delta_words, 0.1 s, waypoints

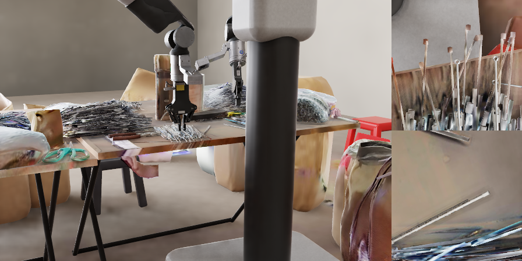R 141 213 1501, 2 90 -43, -4 43 90, 0. L -44 260 1332, 1 100 -1, -96 0 -29, 7. Camera 284, 0 20 98, 100 1 0

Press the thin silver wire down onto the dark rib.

R left 1 tipaway 0 L left 3 down 2 tipaway 0 close 1
